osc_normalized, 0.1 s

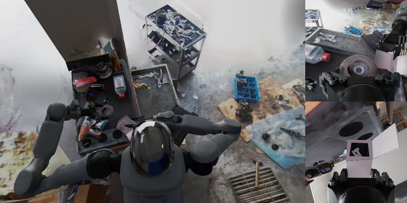R 294 162 100, 9 96 -28, -91 19 37, 54. L 357 287 147, 29 -72 -63, -90 -42 8, 98. Camera -127 -1 1198, 46 -1 -89, -3 -100 -1

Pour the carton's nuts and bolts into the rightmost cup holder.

[-0.015, -0.020, 0.001, 0.073, -0.060, 0.009, 0.23, 0.000, 0.000, 0.000, 0.000, 0.000, 0.000, -0.65]
